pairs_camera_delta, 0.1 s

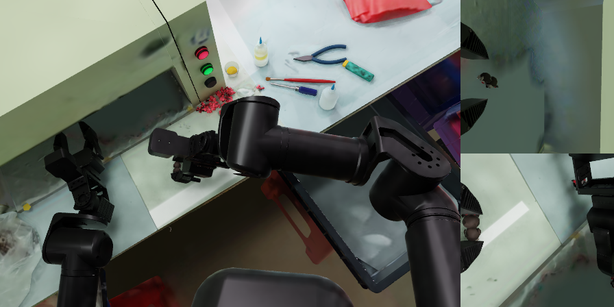R -125 33 890, -49 21 84, 8 -96 29, 31. L -398 -57 931, -42 -74 52, 88 -47 5, 49. Camera 878, -10 -29 -95

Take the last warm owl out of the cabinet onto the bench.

R: position x=+0 y=+1 z=+15 rotation rx=+0.0 ry=+0.5 rz=+0.2 grip=-31 | L: position x=+1 y=-2 z=+1 rotation rx=+0.2 ry=+0.1 rz=+0.2 grip=+1
